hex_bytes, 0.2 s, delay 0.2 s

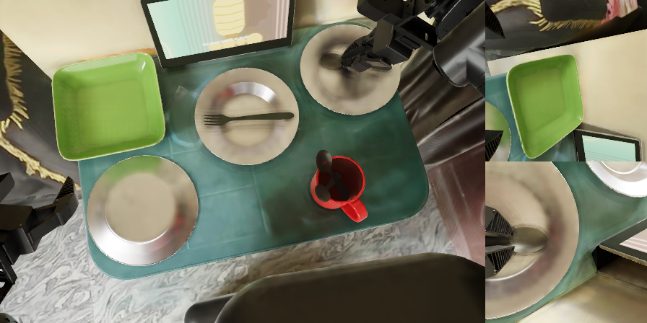R 226 764 430, -46 88 10, 21 0 98, 10. L -326 648 155, 7 59 81, 100 -3 -7, 94. Camera 783, 0 96 26, 100 0 0

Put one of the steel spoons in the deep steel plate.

8847E37168117F9803F7C800800800800800800000
